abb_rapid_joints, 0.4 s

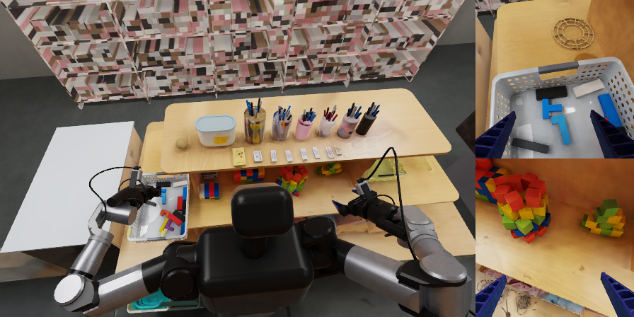R joints 112 -63 -77 -131 -3 -33 -9, 240 -419 204, 75 30 -59, 37 -93 0, 103. L joints 36 81 36 -122 80 36 82, 410 407 153, 76 -17 -62, -20 -98 2, 86. Camera -180 44 1151, 57 -4 -82, -10 -100 -2
T_ROB_R: MoveAbsJ [112.3,-63.0,-77.3,-130.7,-3.2,-33.2,-9.4], vmax, fine, tool0;
T_ROB_R: g_MoveTo 103.4;
T_ROB_L: MoveAbsJ [35.6,81.1,35.6,-122.3,79.9,35.5,81.6], vmax, fine, tool0;
T_ROB_L: g_MoveTo 86.0;

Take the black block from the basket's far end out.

T_ROB_L: MoveAbsJ [19.6,105.1,9.8,-114.4,79.3,29.2,63.4], vmax, fine, tool0;
